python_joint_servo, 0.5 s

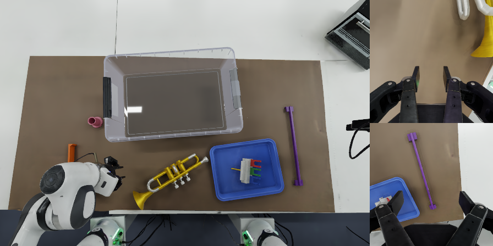R joints -11 -2 -11 -102 -1 101 -9, 518 -604 303, 0 0 -100, -19 -98 0, 89. L joints 7 -29 -27 -155 -28 123 76, 338 278 97, -9 -16 -98, -94 -30 14, 40. Camera 460 4 891, 13 -1 -99, 1 -100 1
right.servo_j([-0.188, -0.040, -0.196, -1.782, -0.009, 1.757, -0.162])
right.gripper.move(0.089)
left.servo_j([0.129, -0.499, -0.466, -2.698, -0.487, 2.148, 1.320])
left.gripper.move(0.040)

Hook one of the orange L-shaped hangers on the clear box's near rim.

left.servo_j([0.200, -0.557, -0.479, -2.729, -0.231, 2.170, 1.383])
left.gripper.move(0.030)
